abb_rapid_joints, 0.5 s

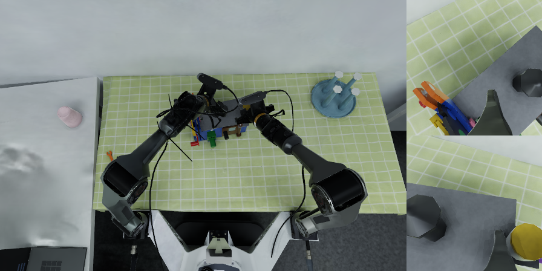R joints 27 96 -55 -30 7 32, 408 -117 134, 68 25 -69, 36 -93 1, 38. L joints -38 105 -95 5 51 -11, 393 11 199, 43 -28 -86, -50 -87 3, 47. Camera -4 -1 999, 33 5 -94, 0 -100 -6
T_ROB_R: MoveAbsJ [26.6,96.4,-54.8,-30.0,6.5,32.2], vmax, fine, tool0;
T_ROB_R: g_MoveTo 38.5;
T_ROB_L: MoveAbsJ [-37.5,105.4,-94.8,4.6,51.4,-11.2], vmax, fine, tool0;
T_ROB_L: g_MoveTo 46.6;

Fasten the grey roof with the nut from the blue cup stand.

T_ROB_R: MoveAbsJ [24.1,96.2,-53.9,18.5,5.0,-20.0], vmax, fine, tool0;
T_ROB_R: g_MoveTo 37.7;
T_ROB_L: g_MoveTo 47.2;
